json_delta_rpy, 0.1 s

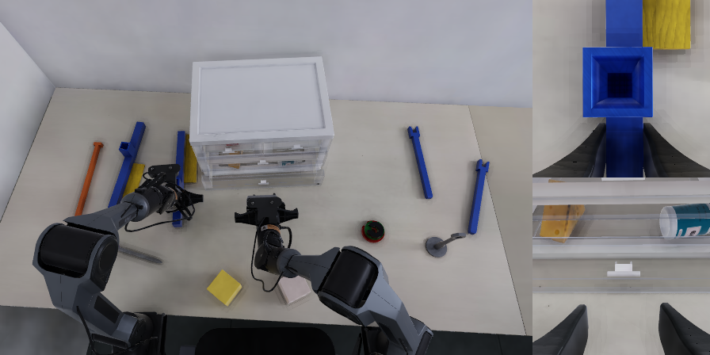R 345 16 53, 85 12 -52, 12 -99 -2, 48. L 337 261 27, 31 5 -95, 11 -99 -2, 22. Camera 10 -6 937, 41 2 -91, 5 -100 0

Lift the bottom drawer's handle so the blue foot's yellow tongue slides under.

{"right": {"position": {"x": -0.2, "y": -0.1, "z": -0.4}, "rotation": {"roll": -0.3, "pitch": -0.3, "yaw": 0.0}}, "left": {"position": {"x": -0.1, "y": -0.4, "z": -3.0}, "rotation": {"roll": 0.0, "pitch": -0.1, "yaw": 0.0}, "grip": 0.00}}
